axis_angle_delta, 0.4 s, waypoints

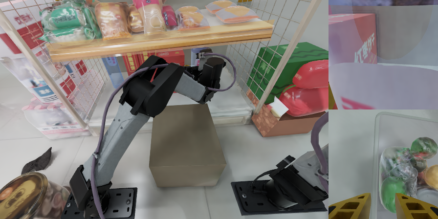R 15 -513 38, -41 -57 -71, -89 41 19, 24. L 512 -124 155, 99 11 -1, 11 -99 -1, 94. Camera -94 20 481, 71 5 -70, -3 -100 -9

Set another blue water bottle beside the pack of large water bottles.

right position: 2.5 0.7 9.5; rotation: -0.90 -0.39 -0.19 3.8; gripper: 2.5
left position: 0.0 -0.5 0.1; rotation: 0.38 -0.02 -0.92 1.2; gripper: 9.4
